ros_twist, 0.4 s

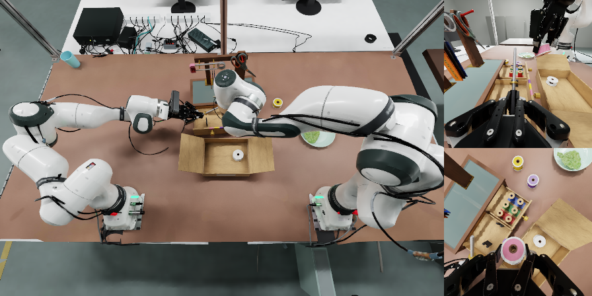R 350 -25 201, 11 -9 -99, -78 -63 -3, 58. L 432 134 129, 7 -90 -43, -100 -7 0, 17. Camera -110 8 1027, 37 1 -93, 0 -100 -1

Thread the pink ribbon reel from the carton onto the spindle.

right_twist: {linear: {x: 0.080, y: -0.030, z: 0.046}, angular: {x: 0.30, y: 0.16, z: -0.62}}
right_gripper: {position: 0.018}
left_twist: {linear: {x: 0.000, y: 0.000, z: 0.000}, angular: {x: 0.00, y: 0.00, z: 0.00}}
left_gripper: {position: 0.000}
